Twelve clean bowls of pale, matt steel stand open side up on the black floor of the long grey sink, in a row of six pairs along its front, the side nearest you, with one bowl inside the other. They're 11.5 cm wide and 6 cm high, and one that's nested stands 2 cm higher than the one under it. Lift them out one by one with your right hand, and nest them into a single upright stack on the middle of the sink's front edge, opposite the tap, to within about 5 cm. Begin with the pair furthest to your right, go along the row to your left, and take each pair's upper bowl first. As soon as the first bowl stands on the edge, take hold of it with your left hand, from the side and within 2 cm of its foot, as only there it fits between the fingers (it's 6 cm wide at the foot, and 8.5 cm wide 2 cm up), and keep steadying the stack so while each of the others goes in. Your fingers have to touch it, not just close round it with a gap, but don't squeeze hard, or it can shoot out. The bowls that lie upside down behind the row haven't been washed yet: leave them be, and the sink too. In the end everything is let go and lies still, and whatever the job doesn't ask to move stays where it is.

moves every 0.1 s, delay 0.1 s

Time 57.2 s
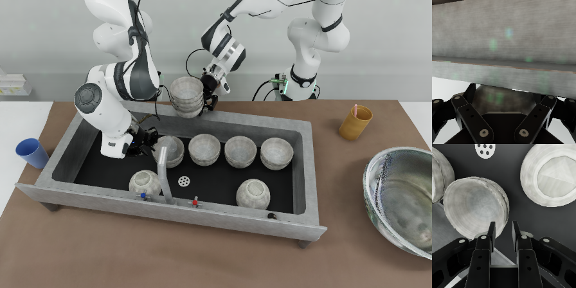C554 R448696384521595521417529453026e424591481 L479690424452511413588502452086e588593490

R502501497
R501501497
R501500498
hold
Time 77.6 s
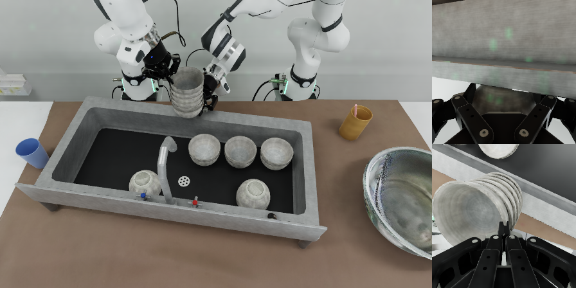C554 R467655426527595515407530479003e393585520 L479690424452511413588502452085e588593490

R495499504499498498523
R495498504499498498523
R493492502499498498522
R491486499499499499510
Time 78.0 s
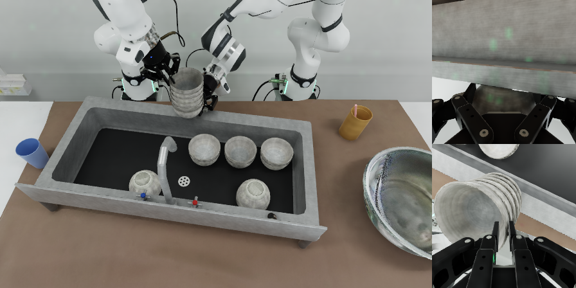C554 R467655425527595514407530478021e393585520 L479690424452511413588502452085e588593490

R488480490
R486475481500501499500
R486481471
R488491462501502501500
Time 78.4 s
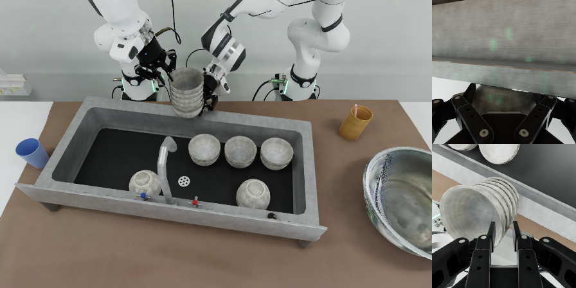C554 R464651422530595512408532478026e392585520 L479690424452511413588502452085e588593490

R495509458502502502500
R503523456503502503500
R509529459503502503500
R515534462503503502500
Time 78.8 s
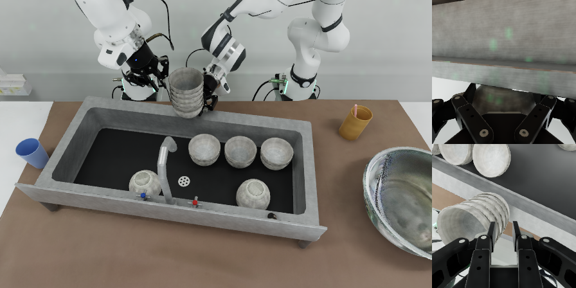C554 R461652412529595510407531480026e396584515 L479690424452511413588502452085e588593490

R519536465503503500500
R520537467503503499500
R516527475503502499500
R517528477503502499500
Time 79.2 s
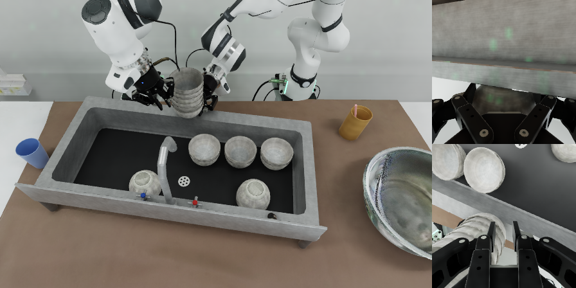C554 R464663403528596510406529483026e404584507 L479690424452511413588502452085e588593490

R520530478502502498500
R522536476502502498500
R519529481
R519533482
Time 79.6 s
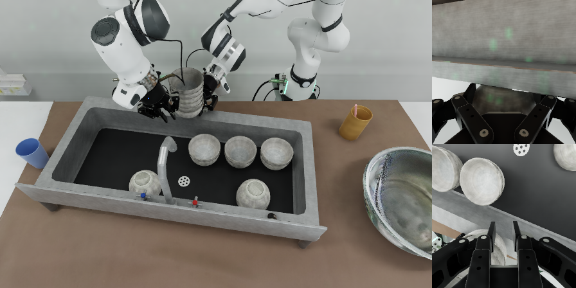C554 R467672398528595510405529485026e410584501 L479690424452511413588502452085e588593490

R521535482502502498500
R523537482502502498500
R520531485
R519530488
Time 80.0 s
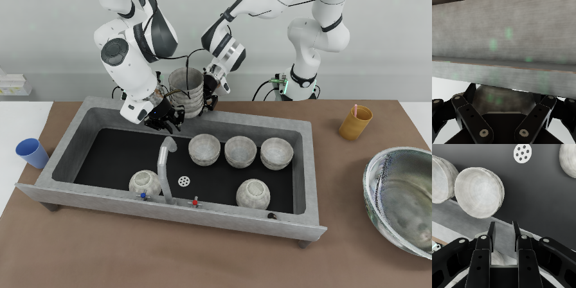C554 R471681394528595510405529487026e415585496 L479690424452511413588502452085e588593490

R518526490
R518523492
R517521493501501498500
R516518494
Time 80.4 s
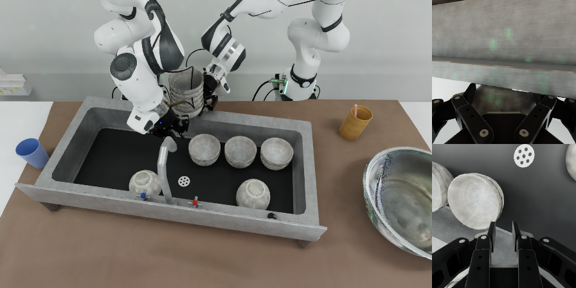C554 R474689392528595510405529488026e420586492 L479690424452511413588502452085e588593490

R515516495
R513514497
R513514498
R513514499
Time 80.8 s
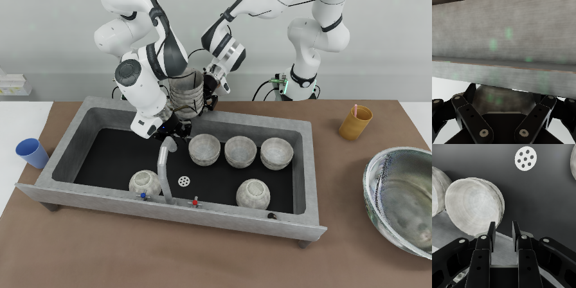C554 R475692391528596510405529488026e422587490 L479690424452511413588502452085e588593490

R513514500
R512513500
R511511500
R510509500
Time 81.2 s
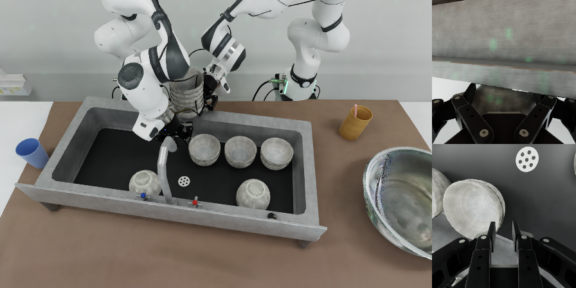C554 R476694391528596510405529488026e423588489 L479690424452511413588502452085e588593490

R509507501
R509506501
R509506501
R508506500
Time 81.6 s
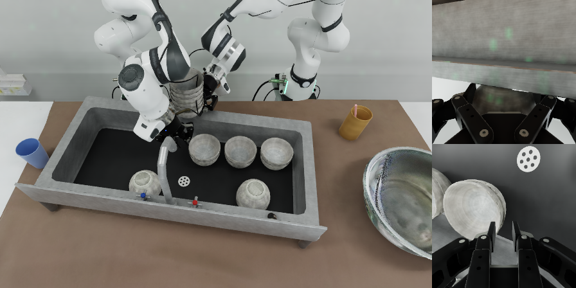C554 R477695391529595510405530489026e424588489 L479690424452511413588502452085e588593490

R505505500
R503502499
hold
R500497498
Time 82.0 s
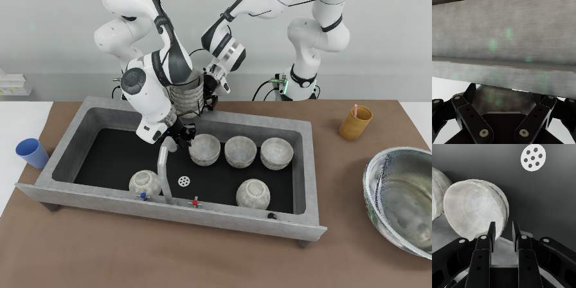C554 R478697392529595511405531489026e425588488 L479690424452511413588502452085e588593490

R500497498
R500497498
R500498499
hold
hold
